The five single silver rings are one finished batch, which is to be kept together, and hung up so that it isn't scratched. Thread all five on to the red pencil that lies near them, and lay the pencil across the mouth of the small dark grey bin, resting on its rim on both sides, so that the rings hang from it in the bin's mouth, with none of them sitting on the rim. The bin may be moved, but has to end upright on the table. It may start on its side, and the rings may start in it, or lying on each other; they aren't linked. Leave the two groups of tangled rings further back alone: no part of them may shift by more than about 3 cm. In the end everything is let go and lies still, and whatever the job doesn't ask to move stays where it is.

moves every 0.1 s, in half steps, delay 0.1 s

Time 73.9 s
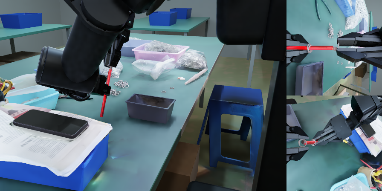C519 R474551468483587453430523568019e528487556 L471570459529550582594500466010e498490366

R501512493
R501514493
R500500500 L501496502
R500500500 L501494506
L501494506
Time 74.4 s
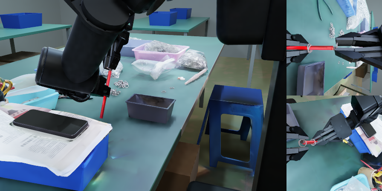C519 R474552467484587453430524568019e527487555 L471570458529551581594499467010e498490366

L500496504
L500496504
R501496502 L500496504
R501490506 L500496504
R502484508 L500496504
R502484508
R501490506 L500504496
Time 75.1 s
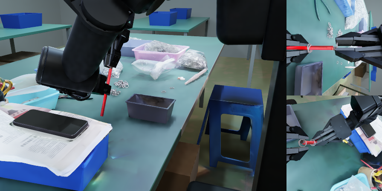C519 R474550468484587453431524568019e527487556 L472569459530549582594500466010e498490366

R500496504 L499504494
L499504494
L500504496
L500504496
L499502498
